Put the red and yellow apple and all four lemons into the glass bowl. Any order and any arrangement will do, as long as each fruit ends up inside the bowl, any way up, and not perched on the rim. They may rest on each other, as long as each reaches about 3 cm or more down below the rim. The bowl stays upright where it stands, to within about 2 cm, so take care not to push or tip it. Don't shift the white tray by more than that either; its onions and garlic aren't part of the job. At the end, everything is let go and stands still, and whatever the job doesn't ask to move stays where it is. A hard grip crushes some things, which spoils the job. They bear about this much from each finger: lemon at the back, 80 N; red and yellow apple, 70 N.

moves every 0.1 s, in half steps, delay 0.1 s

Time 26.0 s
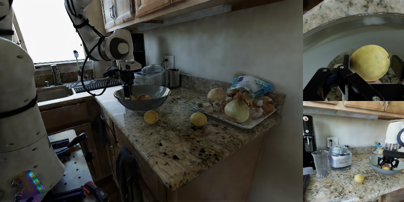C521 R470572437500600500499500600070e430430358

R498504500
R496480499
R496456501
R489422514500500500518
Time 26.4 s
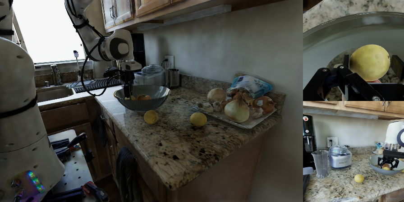C521 R470572437500600501499499600070e429430358

R478394526498500502518
R465380544498500502516
R452376557500502502506
R447392561
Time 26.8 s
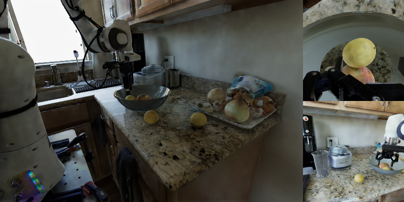C521 R469561442502600501497499600088e426428354

R448408557497504505500
R460440537497506505500
R473466521496506507500
R482482507496506507500
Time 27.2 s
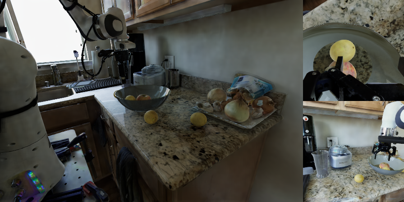C521 R464549450503600502496498600088e422427351

R484490501496506507500
R485490501497506505500
R485490501497506505500
R487490503497504505500
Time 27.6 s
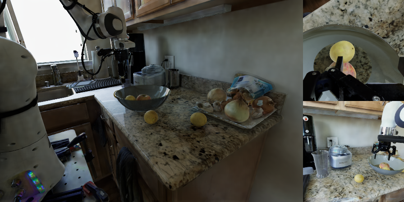C521 R463548450502600501497499600088e422427351

R489492504
R493496503
hold
hold
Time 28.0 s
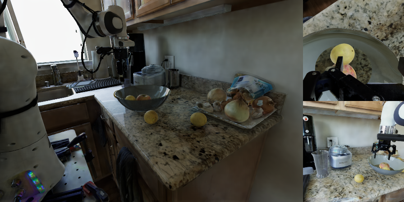C521 R462547450500600500499500600088e422427352

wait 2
R492508521e507504516
R468524575e521520557
R434550642e535544611
R402578692e538570657
R391602702e532590674
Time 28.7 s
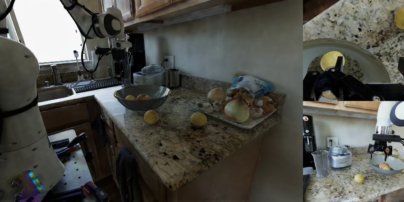C521 R455549460499600501499499600088e424429358

R417598667e522586651
R464572609e514564603
R506540562501500494500
R528510532504500493500
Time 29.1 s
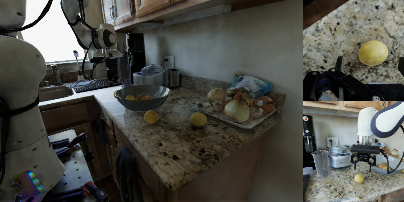C521 R438563482497600498499502600088e427439377

R529494518506500493500
R520492510504498493500
R515494507504498493500
R511498504503498495500
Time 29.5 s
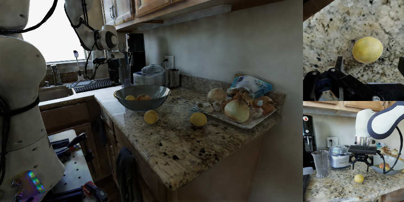C521 R441562483498600499499501600088e427441379

R505498503
hold
hold
hold
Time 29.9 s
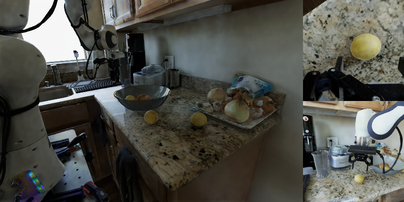C521 R442562484500600500499500600088e427441379

hold
R501502496
R499502496
R499502496
R499500496
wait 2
